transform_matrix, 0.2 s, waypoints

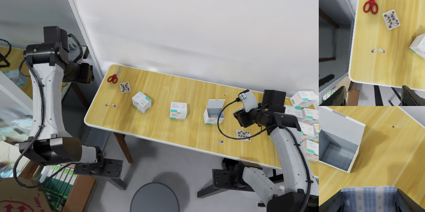R 255 -297 167, 57 15 -80, 48 -86 18, 52. L 271 355 301, 44 -1 -90, 0 -100 2, 56. Camera -156 41 862, 51 2 -86, 9 -100 2
right matrix: 0.663 0.481 0.574 0.255 0.492 -0.858 0.151 -0.297 0.565 0.182 -0.805 0.167; gripper: 0.052
left matrix: 0.897 0.003 0.443 0.271 0.010 -1.000 -0.012 0.355 0.443 0.015 -0.897 0.301; gripper: 0.056

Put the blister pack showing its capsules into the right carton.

right matrix: 0.590 0.279 0.758 0.284 0.268 -0.953 0.142 -0.252 0.761 0.120 -0.637 0.210; gripper: 0.048
left matrix: 0.896 0.003 0.443 0.271 0.009 -1.000 -0.012 0.355 0.443 0.015 -0.896 0.301
